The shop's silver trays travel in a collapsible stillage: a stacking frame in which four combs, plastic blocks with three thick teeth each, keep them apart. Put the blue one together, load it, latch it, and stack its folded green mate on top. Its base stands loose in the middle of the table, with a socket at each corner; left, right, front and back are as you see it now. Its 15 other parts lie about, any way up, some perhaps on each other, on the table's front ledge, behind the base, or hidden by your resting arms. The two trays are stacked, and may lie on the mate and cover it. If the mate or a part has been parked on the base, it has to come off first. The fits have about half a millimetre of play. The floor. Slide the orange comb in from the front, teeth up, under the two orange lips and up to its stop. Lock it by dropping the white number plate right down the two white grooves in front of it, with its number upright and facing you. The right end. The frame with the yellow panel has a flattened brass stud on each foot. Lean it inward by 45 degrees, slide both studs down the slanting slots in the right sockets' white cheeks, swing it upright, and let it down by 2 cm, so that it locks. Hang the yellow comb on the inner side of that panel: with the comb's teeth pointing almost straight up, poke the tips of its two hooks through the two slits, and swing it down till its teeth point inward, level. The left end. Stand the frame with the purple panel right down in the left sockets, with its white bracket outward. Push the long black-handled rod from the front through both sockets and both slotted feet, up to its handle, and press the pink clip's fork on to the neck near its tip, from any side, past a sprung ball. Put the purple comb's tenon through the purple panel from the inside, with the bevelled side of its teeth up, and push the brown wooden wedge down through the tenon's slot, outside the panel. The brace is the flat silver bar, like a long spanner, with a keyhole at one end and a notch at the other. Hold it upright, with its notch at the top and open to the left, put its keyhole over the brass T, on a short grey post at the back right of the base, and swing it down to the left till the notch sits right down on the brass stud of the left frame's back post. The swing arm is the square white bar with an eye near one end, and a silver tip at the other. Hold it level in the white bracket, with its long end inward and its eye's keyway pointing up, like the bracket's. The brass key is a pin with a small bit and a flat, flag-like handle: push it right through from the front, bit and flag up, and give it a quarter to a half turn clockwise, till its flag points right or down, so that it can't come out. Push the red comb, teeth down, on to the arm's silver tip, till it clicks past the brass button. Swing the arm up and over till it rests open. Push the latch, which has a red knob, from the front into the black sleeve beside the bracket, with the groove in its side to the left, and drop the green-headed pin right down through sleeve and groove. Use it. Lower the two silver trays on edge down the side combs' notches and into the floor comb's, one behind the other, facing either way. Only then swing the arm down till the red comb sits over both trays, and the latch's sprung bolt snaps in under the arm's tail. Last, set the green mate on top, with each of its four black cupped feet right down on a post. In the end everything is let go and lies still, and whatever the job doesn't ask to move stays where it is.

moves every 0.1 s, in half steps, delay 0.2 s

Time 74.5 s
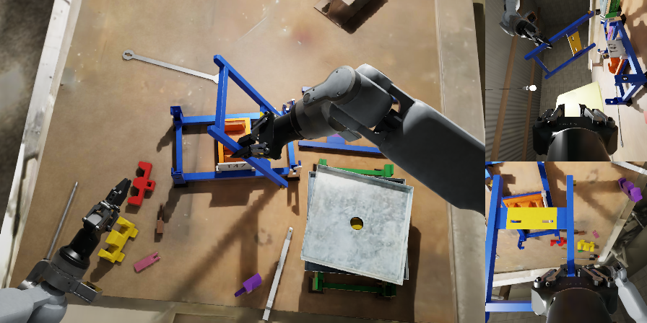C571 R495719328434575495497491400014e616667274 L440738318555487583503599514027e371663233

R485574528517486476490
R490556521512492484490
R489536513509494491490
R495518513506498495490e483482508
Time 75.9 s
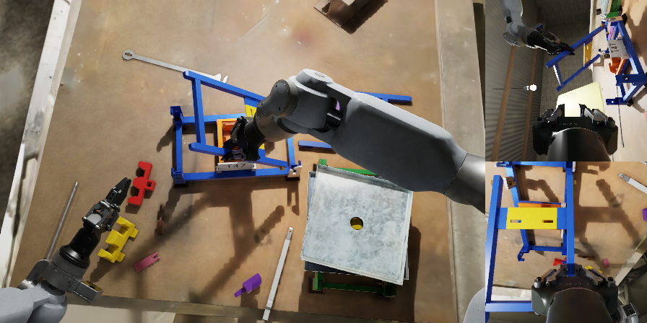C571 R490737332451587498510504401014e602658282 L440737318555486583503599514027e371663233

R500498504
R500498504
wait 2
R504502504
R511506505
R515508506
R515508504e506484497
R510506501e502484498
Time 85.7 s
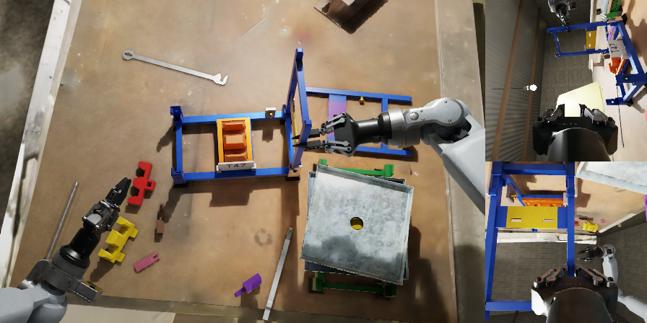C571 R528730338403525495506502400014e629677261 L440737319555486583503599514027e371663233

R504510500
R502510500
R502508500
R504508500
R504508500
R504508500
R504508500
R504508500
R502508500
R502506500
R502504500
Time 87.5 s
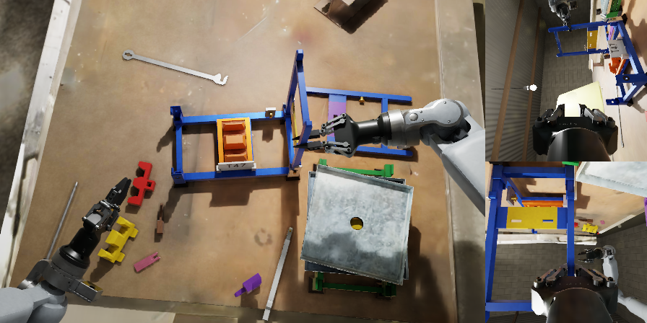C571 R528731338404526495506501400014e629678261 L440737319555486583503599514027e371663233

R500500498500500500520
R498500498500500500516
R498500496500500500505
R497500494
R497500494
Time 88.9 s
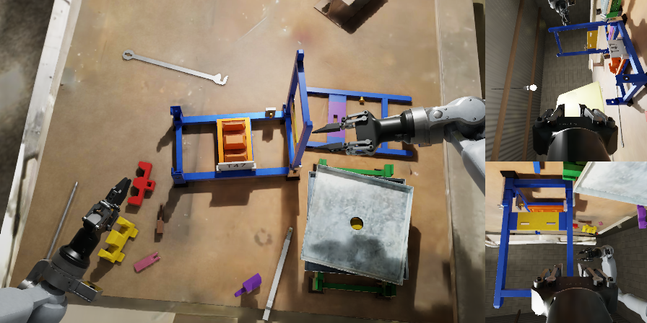C571 R540729339404527496505501400033e632676258 L440737319555486583503599514027e371663233

R498496498
R498496496
hold
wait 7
L514508502498506504517
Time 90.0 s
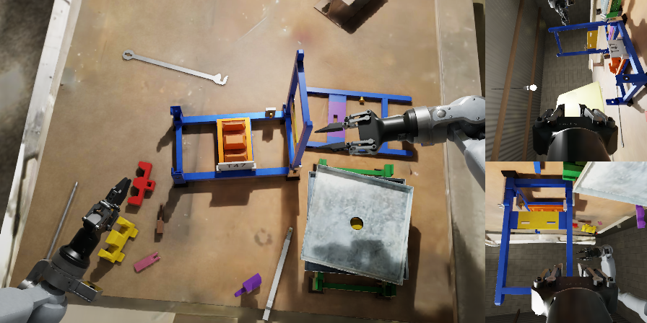C571 R540728338404526496505501400033e632676258 L440737319555486583503599514027e371663233

L531516505497512508517
L561530509494522515512
L586542512490530521500
L600548509489538529500
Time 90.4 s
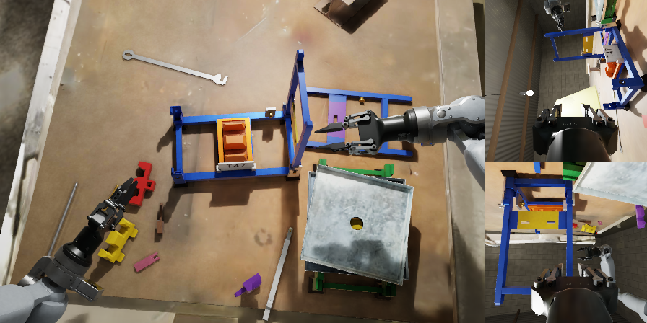C571 R540728338404526495505501400033e632676258 L445740319561491579499599512042e372663234

L605554504488542534500
L595552499490540535500
L586552492492540539500
L571548490492540539500
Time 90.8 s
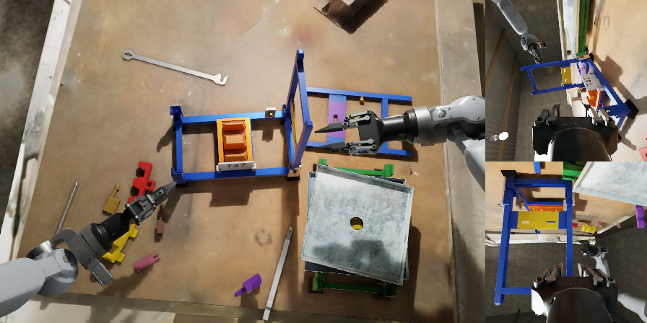C571 R540728338404526495505501400033e632676258 L466752319580514559479598505043e374662240

L563544489492540539500
L541540493495540541500e519482542
L528534495497540541500e523480546
L505522509500534536500
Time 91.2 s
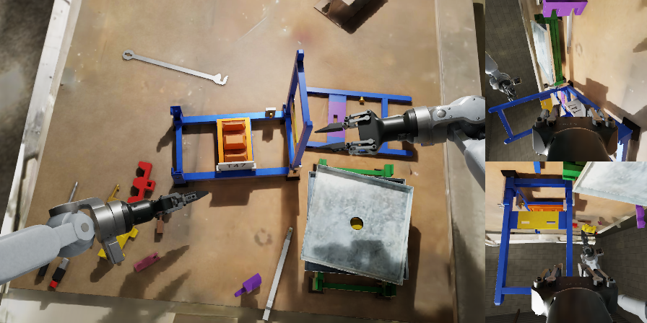C571 R540728338404526495505501400033e632676258 L480763316585542532453588509043e377659250

L495516511500532534500
L477516513500528534500
L471510511501526530500
L463508510501520526500
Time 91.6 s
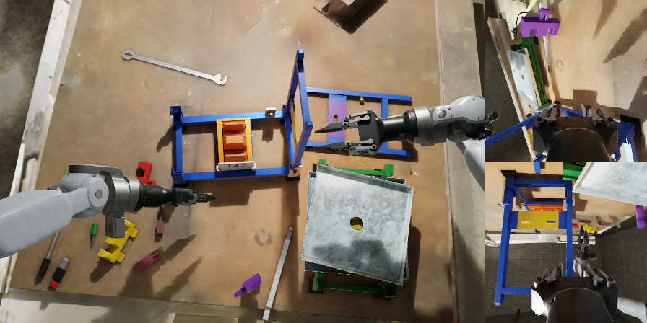C571 R540728338404526495505501400033e632676258 L481768316576565510435573522043e382654258

L459506507501516522500
L439504497501514522500
L420504489499514522500e503460494
L401502483499512522500e500454486
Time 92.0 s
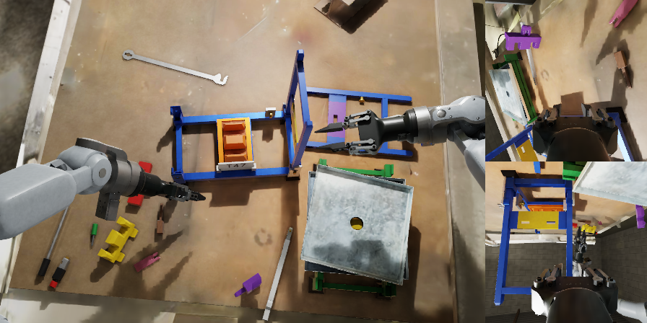C571 R540728338404526495505501400033e632676258 L474770316565576500428562532043e385649262

L387502479499512526500
L382502471499508524500
L383500465496506521500e492460469
L390504450494504517500e501452478
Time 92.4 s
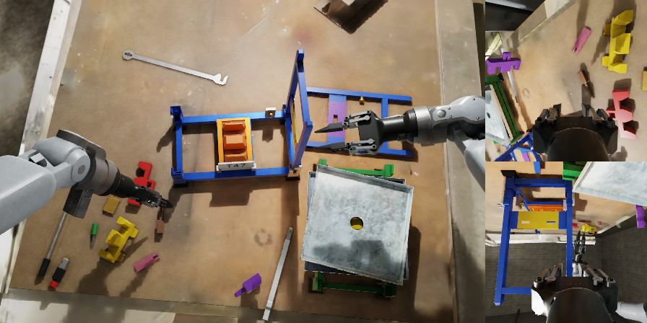C571 R540728338404526495505501400033e632676258 L451770312548587493421547540043e385641258

L389508446494504517500
L411514440493504511500
L431516442493502507500e505474491
L455512459494500505500e515470510
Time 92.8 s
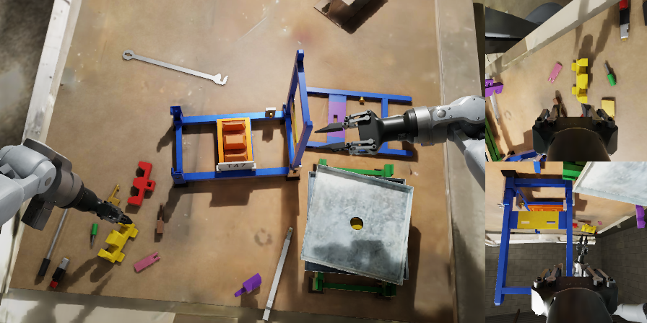C571 R540728338404526495505501400033e632676258 L429772302537592488417538541043e383634251

L467508472496500504500
L486504487
L496500496
hold
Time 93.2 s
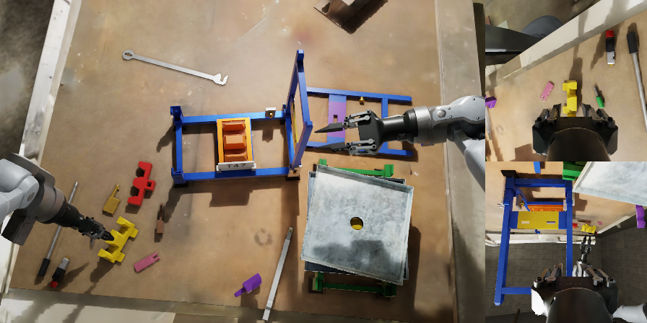C571 R540728338404526495505501400033e632676258 L420774294534593485416537540043e383631250

hold
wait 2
L504512498498502500500
L505522493
L506528495
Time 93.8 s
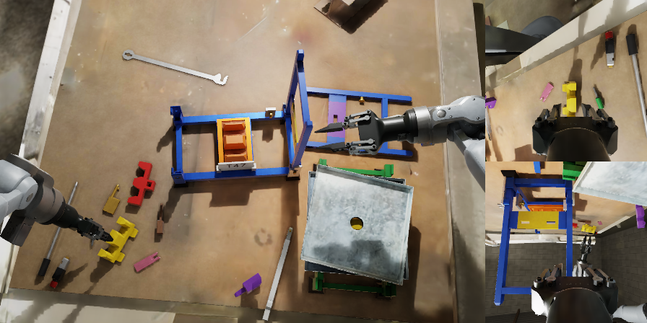C571 R540728338404526495505501400033e632676258 L420774293534593484416537540043e383631250

L508528497
L508526497e506510519
L508522497e508506519
L502518500
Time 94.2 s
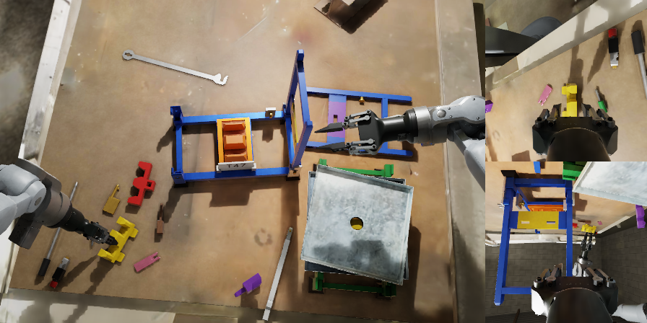C571 R540728338404526495505501400033e632676258 L421779292534593483417537541043e383634252

L502508502
L500508502
L502512502
L504514500
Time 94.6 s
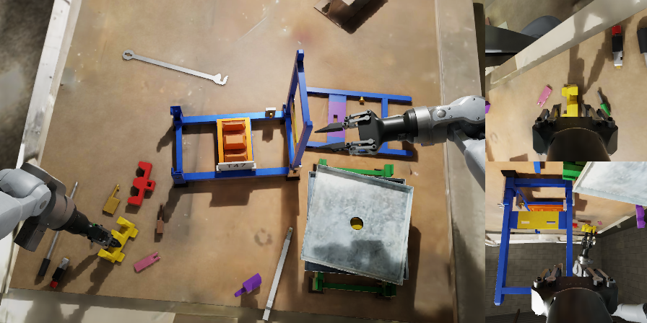C571 R540728338404526495505501400033e632676258 L423783291534593483417538541043e384635255

L504514500
L502508502
hold
L498500504
